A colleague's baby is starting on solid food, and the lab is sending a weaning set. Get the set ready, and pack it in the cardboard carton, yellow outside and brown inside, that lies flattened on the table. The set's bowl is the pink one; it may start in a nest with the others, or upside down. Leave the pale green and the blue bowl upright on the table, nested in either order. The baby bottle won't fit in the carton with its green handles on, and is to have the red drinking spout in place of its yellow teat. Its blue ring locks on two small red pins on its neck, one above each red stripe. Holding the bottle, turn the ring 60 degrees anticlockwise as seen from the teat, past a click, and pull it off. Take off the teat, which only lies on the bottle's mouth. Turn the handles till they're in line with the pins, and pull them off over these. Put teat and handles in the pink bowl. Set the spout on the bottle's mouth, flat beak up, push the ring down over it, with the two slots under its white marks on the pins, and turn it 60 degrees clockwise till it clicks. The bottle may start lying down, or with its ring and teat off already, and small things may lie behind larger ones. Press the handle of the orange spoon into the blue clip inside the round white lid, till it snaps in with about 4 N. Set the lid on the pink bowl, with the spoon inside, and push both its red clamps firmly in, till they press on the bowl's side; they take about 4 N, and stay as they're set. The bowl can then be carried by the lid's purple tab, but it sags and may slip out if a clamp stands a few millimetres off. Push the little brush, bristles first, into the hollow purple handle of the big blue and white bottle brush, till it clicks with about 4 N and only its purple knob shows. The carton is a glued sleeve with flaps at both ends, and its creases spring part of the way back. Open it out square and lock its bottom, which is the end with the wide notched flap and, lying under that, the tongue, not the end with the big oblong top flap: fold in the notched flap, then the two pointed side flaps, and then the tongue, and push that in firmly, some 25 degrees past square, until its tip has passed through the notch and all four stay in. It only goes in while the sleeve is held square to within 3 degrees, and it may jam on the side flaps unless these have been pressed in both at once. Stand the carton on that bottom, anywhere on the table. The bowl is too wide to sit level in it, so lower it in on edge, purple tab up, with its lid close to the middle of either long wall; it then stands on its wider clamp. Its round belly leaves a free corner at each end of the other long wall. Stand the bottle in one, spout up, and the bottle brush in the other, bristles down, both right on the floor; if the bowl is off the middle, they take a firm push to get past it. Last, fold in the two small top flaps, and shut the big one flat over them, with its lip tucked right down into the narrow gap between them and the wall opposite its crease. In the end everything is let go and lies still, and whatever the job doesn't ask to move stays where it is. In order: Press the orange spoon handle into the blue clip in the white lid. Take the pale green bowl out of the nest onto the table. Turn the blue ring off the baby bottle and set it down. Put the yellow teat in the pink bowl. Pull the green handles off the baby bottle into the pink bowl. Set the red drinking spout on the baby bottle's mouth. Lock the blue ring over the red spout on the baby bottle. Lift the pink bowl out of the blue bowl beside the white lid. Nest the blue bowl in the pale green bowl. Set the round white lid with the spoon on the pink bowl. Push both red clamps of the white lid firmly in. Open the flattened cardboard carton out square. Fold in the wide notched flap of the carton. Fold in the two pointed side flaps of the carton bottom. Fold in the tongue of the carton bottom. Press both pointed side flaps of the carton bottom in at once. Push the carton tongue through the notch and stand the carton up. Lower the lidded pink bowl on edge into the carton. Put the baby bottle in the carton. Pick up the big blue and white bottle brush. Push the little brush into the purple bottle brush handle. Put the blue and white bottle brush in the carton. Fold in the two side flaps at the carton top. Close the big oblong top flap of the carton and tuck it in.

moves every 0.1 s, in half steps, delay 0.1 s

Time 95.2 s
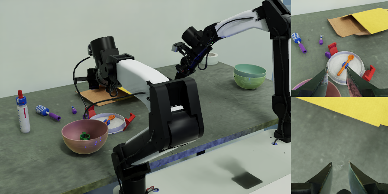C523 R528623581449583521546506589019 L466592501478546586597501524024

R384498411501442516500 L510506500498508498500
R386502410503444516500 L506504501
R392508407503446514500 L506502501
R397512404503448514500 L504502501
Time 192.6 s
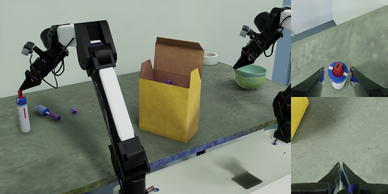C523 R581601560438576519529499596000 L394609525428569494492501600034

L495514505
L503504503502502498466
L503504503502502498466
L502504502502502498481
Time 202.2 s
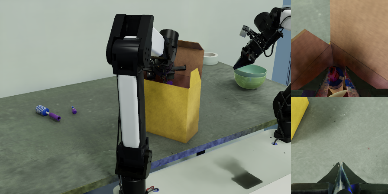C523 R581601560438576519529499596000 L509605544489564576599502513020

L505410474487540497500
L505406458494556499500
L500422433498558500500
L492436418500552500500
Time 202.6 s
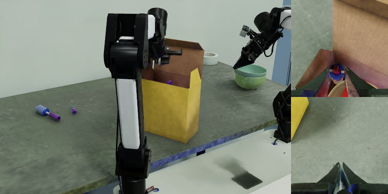C523 R581601560438576519529499596000 L507590538506570571600501491020

L449456456498510492535
L413468503497470484535
L391496534494446483521
L387516543492440483500
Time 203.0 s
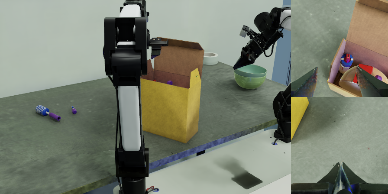C523 R581601560438576519529499596000 L494583532509571569600495492052

L387534545489442486500
L387540543491446488500
L390550541492452492500
L393554542493456495500
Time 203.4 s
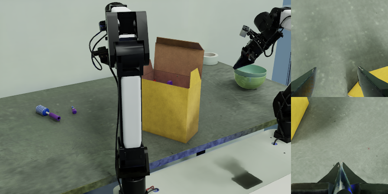C523 R581601560438576519529499596000 L473592538491578562595488529054

L394556542493460497500
L394558538494462499500
L395560535496466501500
L395562535497468503500
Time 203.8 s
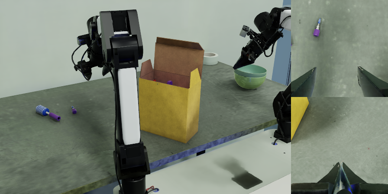C523 R581601560438576519529499596000 L452606544478583550584490554054

L393562536497472505500
L393562536497476507500
L393562534500480508500
L391562534502484508500
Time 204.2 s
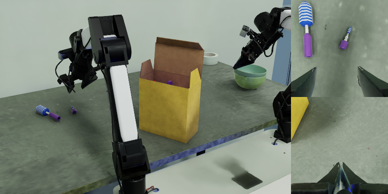C523 R581601560438576519529499596000 L433621549468585541573495568054

L389560537502488510500
L387558537503490512500
L401548534503494514500
L414540529503498512500
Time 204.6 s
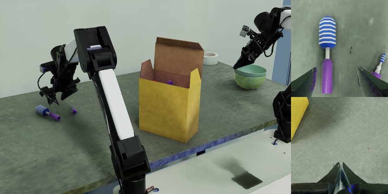C523 R581601560438576519529499596000 L412634553461584536566499575054

L450518523504500509500
L481502514503502505500
L497492513
L499494513
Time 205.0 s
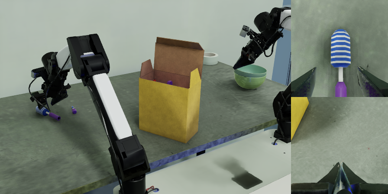C523 R581601560438576519529499596000 L404639555457583536565501576054

L498496511
L498496511
L500498508
L499500506
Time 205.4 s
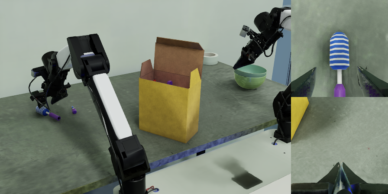C523 R581601560438576519529499596000 L404638556457582537566501575054

hold
hold
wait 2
L490518508
L479536517
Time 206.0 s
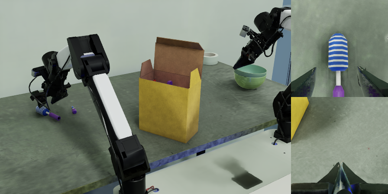C523 R581601560438576519529499596000 L403638557456582538566501575054

L474550520
L474550520
L482528512502498500460
L493508504502498500460
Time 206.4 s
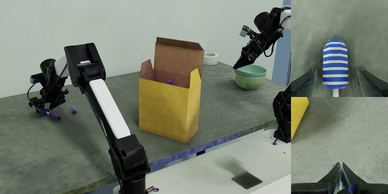C523 R581601560438576519529499596000 L399647561457582537566501575047

L496496501502498500461
L498496500502498500470
L498496500500498500470
L498498500500500500470
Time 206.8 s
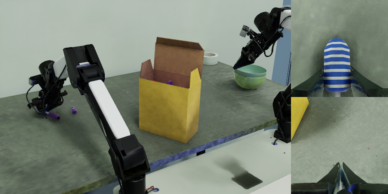C523 R581601560438576519529499596000 L398648561456582537566501575031

hold
hold
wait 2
R478488523513492503540 L506468499502500500490
R457478546528482506540 L512438497
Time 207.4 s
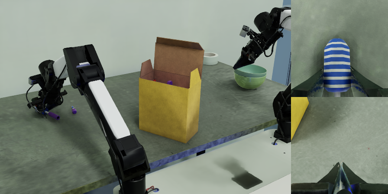C523 R581601561438576519528499596005 L398647561457582537566501575031

R431462570545474511534 L537412527516498490490
R415454580554468515514 L561406556531498483490
R405446578559466516500 L588416573540500475490
R399442571559466518500 L594422574541498471490
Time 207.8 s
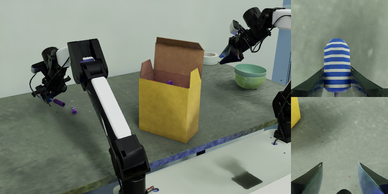C523 R568596572429566525512476596043 L406634567462580546565488575031

R394436556558466520500 L591420570540498469490
R391434546558468522500 L590416566538500469490
R388430531557468526500 L595410559538502467490
R386428521557468526500 L598408556535502466490
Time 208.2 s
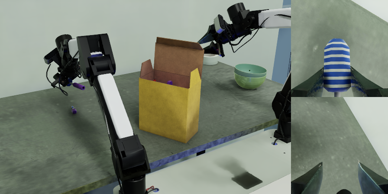C523 R547586582416547528497445583043 L423621579477574564559459569031

R386426504557468528500 L601408549533504464490
R388426492556470531500 L604410543531506463490
R392426477554470533500 L604406535528506461490
R396426465553472535500 L605402530528508461490
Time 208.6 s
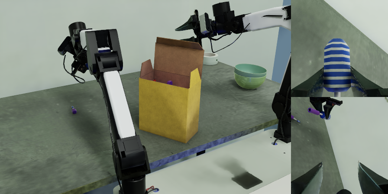C523 R525574582405522521494419558043 L443607588495564577548434558031

R412434462546476533500 L606402524524510460490
R427444465539480528500 L607404520522512460490
R459466482524490517500 L608406509520514459490
R485486495510498508500 L609404503518516459490
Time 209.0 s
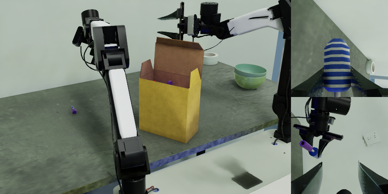C523 R509564575400500508503406535043 L462591593514552584532417545031

R497498503 L609402494516518460490
R497502505 L608406491514518460490
R499504504 L595414485511516465490
R499504504 L582424484508516470490
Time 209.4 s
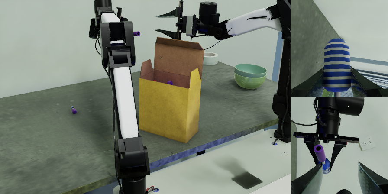C523 R508562574400497507505405532043 L482576593534539586514408536031

R499504504 L547452490504510481490
R499504504 L519474494504504491490
L503486497
L502486498
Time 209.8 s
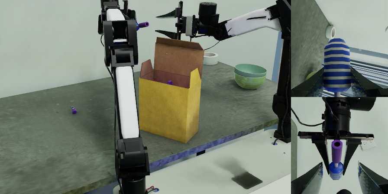C523 R508563575400497507505405532043 L491569591543533584505406534031

L502486498
L502488498
L502490498
L502494498
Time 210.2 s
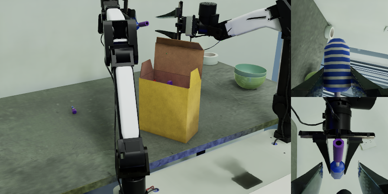C523 R508563575400497508505405532043 L491568591543532585505406533031

hold
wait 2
R480500502500498500500
R460500503498494498500
R451500501
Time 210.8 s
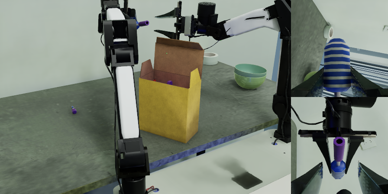C523 R506563576400497507505405532043 L491568591543532585505406533031

R453500500
R457500501
R461500500
R477500499500500500460
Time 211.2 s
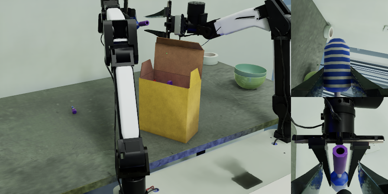C523 R497562576400497505504406533043 L491568591543532585505406533031

R489502498500500500460
R498500498500500500470
R497500497500498500483
R498500498500498500483
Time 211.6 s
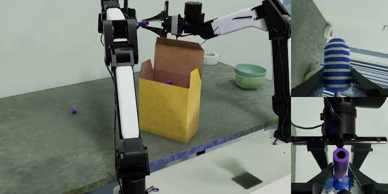C523 R495563576400498506504406533017 L491568591543532585505406533031

R497500497500498500483
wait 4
L500500502500500500518
L500500502500500500518
L500500500500500500515
R502496502 L496504501
R503494503 L494504501
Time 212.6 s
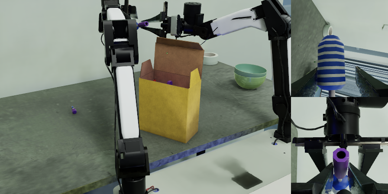C523 R495563576400498505503406534017 L491567591543531585505405532047

R502494502 L496504501
R502496502 L496504501
L482494473
L470484445
L448500442499500515489
L432526453500498529489
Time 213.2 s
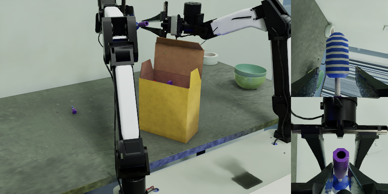C523 R495563576400498505504406534017 L487566585542532585506406533045

L424580480493498544493
L422604499492496555500
L418616502491498561500
L416620498487500562500
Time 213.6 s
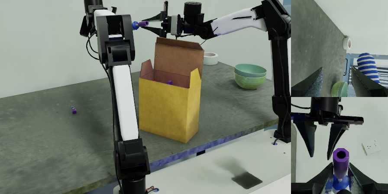C523 R495563576400498505504406533017 L472578581530544584530412536037

L414618490483504561500
L415616484481508562500
L418618473476512560500
L421618468474514559500
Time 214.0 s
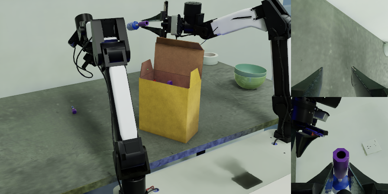C523 R495563576400498505504406533017 L456600578512561578561433543037

L424614459470518558500
L424614453467520556500
L426612443463524553500
L429612438460528550500
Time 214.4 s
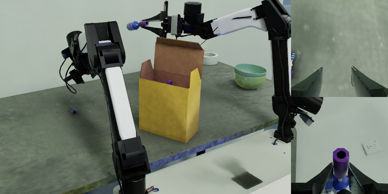C523 R495563576400498505504406533017 L441620570496576565584467544037

L440598440462528543500
L449584444465524536500
L472548467480516521500
L491522486492508508500
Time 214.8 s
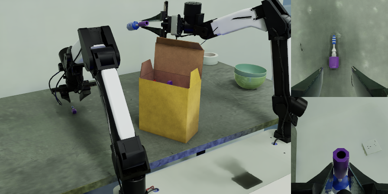C523 R495563576400498505504406533017 L430636560484586549594498534037

L501508496
L502506498
L502506498
L502506500
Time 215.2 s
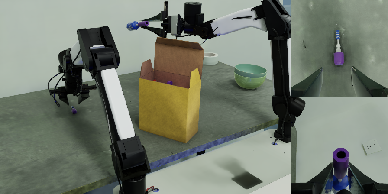C523 R495563576400498505504406533017 L429637559484586547595501532037

L502504500
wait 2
L498522511498498500500
L495540522500496500500
L494552528500494500500
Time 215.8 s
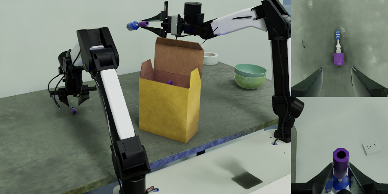C523 R495563576400498505504406533017 L429640560483587547595501532037

L493546532502494500500
L495524522502496502464
L496504511502498502464
L495496505500498502479
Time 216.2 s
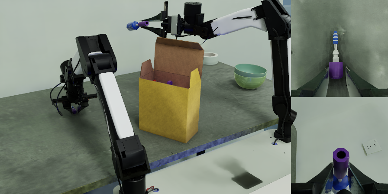C523 R495563576400498505504406533017 L429648564483587546594501534019

L497496503500498500485
L498498500500498500485
L500500498500498500485
hold
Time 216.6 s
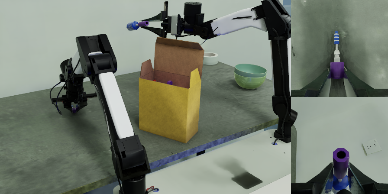C523 R495563576400498505504406533017 L428648564482587547594501534016

hold
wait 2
R487526505489496488490 L505466497500498498490
R475552508481492478490 L511430494501498496490
R451582511466488468490 L542400487504484472490
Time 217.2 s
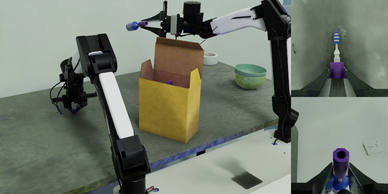C523 R494564577400501504501406535017 L429645563482587545593501536016

R435600510455486465490 L574394482508472451490
R425602502452488470490 L599402476508462433490
R423596492456492475490 L603404475506456427490
R421592485461498480490 L597398475506452427490
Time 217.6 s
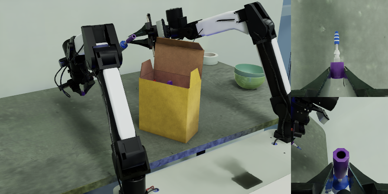C523 R481581579402519494481419556017 L442626561499587548581473552016

R424590482466502483490 L593392476505452427490
R435580486473506488490 L587388479504452425490
R448570489479508488490 L586388479502452424490
R470538494488506492490 L583384486500454424490
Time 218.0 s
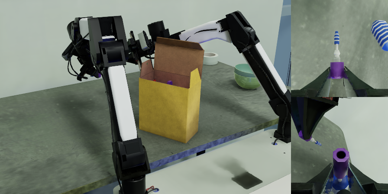C523 R468596575404527491474433570017 L458606557521581555542441569016

R487516497493504497490 L585382494499458422490
R497504503 L593388504498472418490
R498506502 L600394515498482416490
R498506500 L565446525497492439490
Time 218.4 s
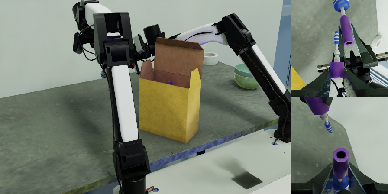C523 R466599575404528492475436572017 L475584558543564564494432573016

R498506500 L528492533500498463490
R498506500 L501512524500498484490
R498506500 L498504511501500494490
L500494502
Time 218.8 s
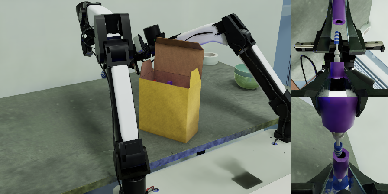C523 R466600575405529492475436573017 L480582562554554565477436573016

L502494500
hold
hold
hold
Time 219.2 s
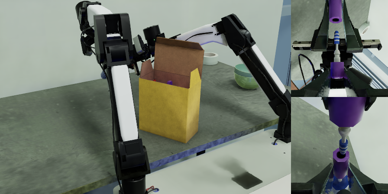C523 R466600575405529492475436573017 L480581562554554565477436573016

hold
hold
hold
L491504498
L485506495500502498490
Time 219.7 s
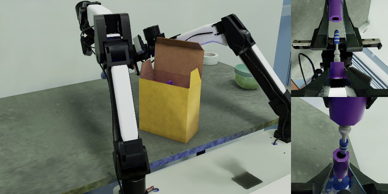C523 R466600575405529492475436573017 L480581562555553565477436573016

L489506496
L496504499
hold
hold
